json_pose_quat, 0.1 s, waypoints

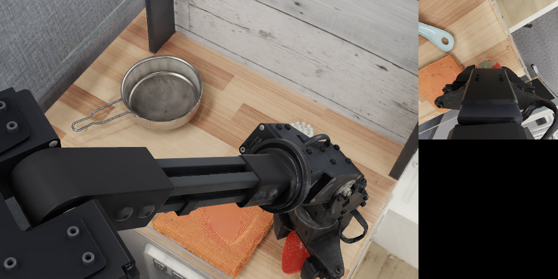R 245 -101 45, -1 0 -100, -48 -88 1, 39. Camera 21 -144 596, 43 29 -85, 56 -83 0
{"arm": {"position": [0.245, -0.101, 0.045], "rotation": [0.001, 0.968, -0.250, -0.006], "gripper": 0.039}}

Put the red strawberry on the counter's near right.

{"arm": {"position": [0.246, -0.101, 0.034], "rotation": [0.002, 0.973, -0.232, -0.006], "gripper": 0.000}}
